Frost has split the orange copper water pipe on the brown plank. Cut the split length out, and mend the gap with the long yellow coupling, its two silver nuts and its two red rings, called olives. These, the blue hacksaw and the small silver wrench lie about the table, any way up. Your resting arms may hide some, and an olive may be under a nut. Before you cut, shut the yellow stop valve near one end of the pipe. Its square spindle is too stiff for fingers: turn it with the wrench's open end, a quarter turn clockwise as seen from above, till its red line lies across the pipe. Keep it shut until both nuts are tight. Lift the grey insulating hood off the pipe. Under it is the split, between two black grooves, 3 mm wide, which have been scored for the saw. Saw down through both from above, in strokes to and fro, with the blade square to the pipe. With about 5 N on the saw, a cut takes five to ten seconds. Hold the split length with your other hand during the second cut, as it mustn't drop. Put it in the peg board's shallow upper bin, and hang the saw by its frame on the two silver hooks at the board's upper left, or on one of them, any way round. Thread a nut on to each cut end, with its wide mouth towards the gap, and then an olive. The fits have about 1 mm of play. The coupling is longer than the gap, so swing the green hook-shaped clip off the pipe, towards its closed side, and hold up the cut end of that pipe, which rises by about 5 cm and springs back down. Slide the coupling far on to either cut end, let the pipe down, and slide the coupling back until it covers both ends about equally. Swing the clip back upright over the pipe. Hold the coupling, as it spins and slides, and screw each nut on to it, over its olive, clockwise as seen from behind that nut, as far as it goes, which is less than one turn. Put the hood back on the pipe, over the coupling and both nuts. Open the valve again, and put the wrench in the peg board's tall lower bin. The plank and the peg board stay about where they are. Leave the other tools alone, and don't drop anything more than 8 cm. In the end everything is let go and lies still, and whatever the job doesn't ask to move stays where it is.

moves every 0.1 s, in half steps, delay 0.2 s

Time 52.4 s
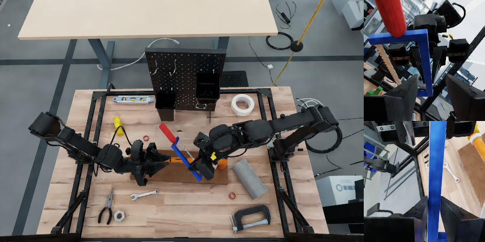C563 R503685298423556469519566573013 L487680305597474504487438423031

R495494503
R496494502
R498496499
hold
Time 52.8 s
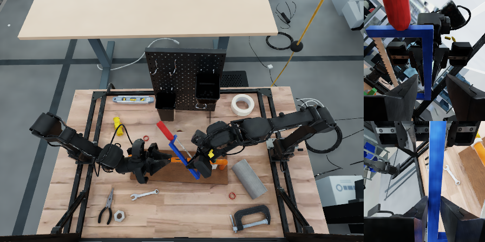C563 R501683299423556469519566573013 L487678305596473505485433427031

hold
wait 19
L508498499500502500500
L516496503500504497500
L519496502
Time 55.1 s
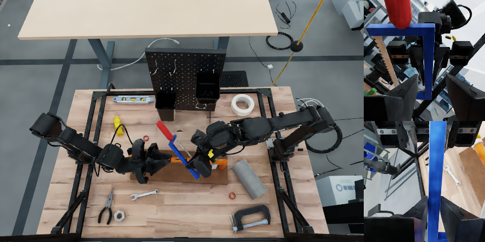C563 R501683299423556469519566573013 L488678305596473505485433427031

L517500501
L516498500501504498500
L516498500
L510496500
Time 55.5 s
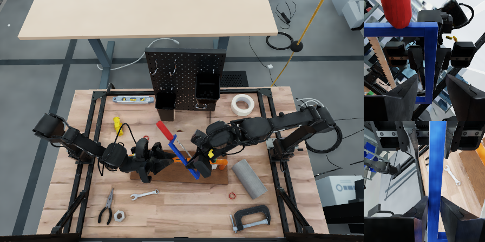C563 R501683299423556469519566573013 L491678306596472504483434427031

L508498499
L510498500
L508496499500502497500
L508496499
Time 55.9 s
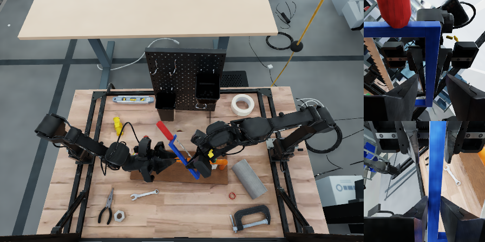C563 R501683299423556469519566573013 L493677306596471502482434427031

L508498499
L510496500
L508498499
L508498499
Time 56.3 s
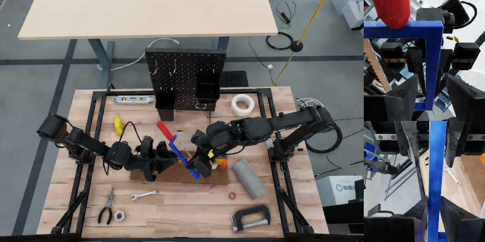C563 R501683299423556469519566573013 L495677306595470502481434427031

L508498499
L508496499
L508496499
L509496502
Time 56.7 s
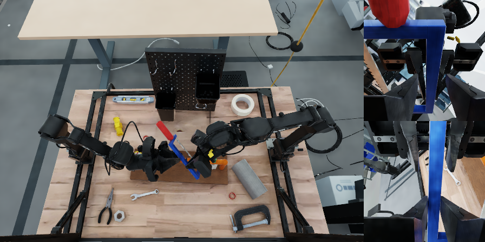C563 R501683299423556469519566573013 L497676306595470502481434427031

L507498501
hold
hold
L500500497500500500468
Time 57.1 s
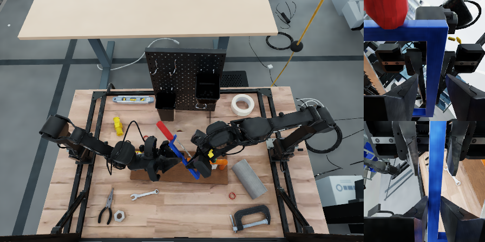C563 R501683299423556469519566573013 L498676306595470502481434427031

L501502498500500500468
L500500500500500500480
L500500500500500500488
L498498499500500500488
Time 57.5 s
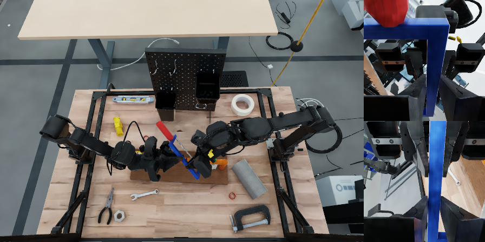C563 R501683299423556469519566573013 L498676306596470502481434427013

L498498499500500500488
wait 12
R500500503500500500524
R499500502499500502524
R500500500500500500519
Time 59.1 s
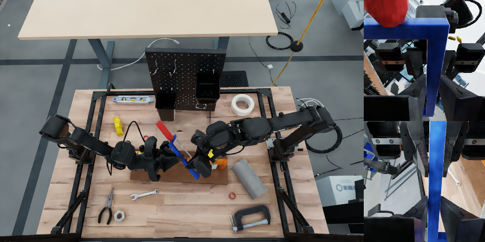C563 R501683299423556469519566573014 L498676306596471502481434427013

hold
hold
hold
hold
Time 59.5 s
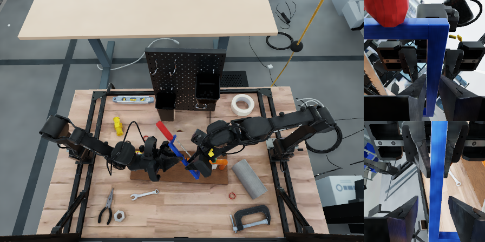C563 R501683299423556469519566573035 L498676306596471502481434427013

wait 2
R506496502
R512494505
R515492507
R513490506
R512494505
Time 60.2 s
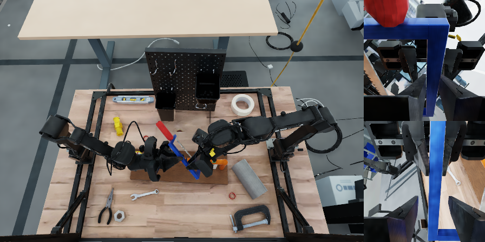C563 R502682299423556469519566573035 L498676306596471502481434427013

R511492506
R510492503
R509496502
R507496504
